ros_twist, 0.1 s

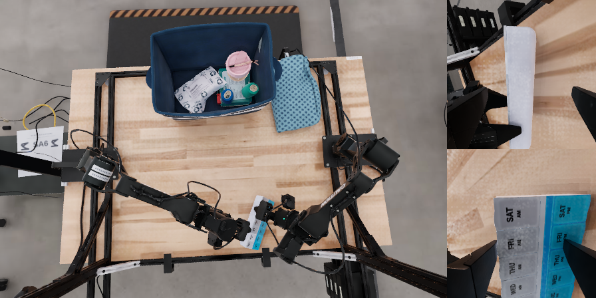R -213 -142 63, 24 54 -81, -32 -74 -59, 65. L -254 -50 94, -28 -64 -72, 28 66 -69, 79. Camera -167 -6 1041, 19 -1 -98, -6 -100 0

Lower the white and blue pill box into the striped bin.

right_twist: {linear: {x: 0.000, y: 0.000, z: -0.003}, angular: {x: 0.00, y: 0.00, z: 0.00}}
right_gripper: {position: 0.063}
left_twist: {linear: {x: -0.040, y: -0.079, z: -0.053}, angular: {x: 0.08, y: -0.03, z: 0.00}}
left_gripper: {position: 0.074}
